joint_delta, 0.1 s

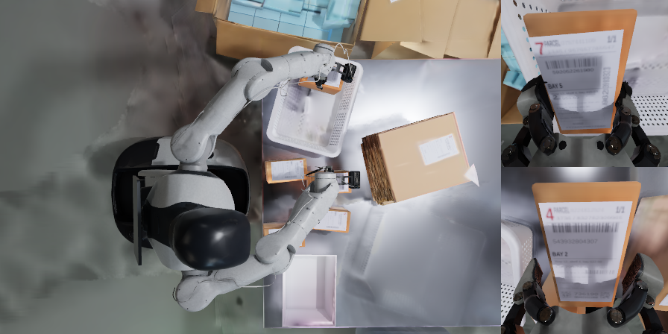R joints 14 -112 -49 -41 71 44 39, 516 92 129, 26 1 -97, 2 -100 0, 120. L joints -26 -43 73 -57 -32 -29 -37, 489 523 132, 20 -7 -98, -29 -96 1, 90. Camera 185 220 2000, 0 -3 -100, 100 -1 0

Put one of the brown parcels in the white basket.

R498500500500499500500496 L501499499501499501500465
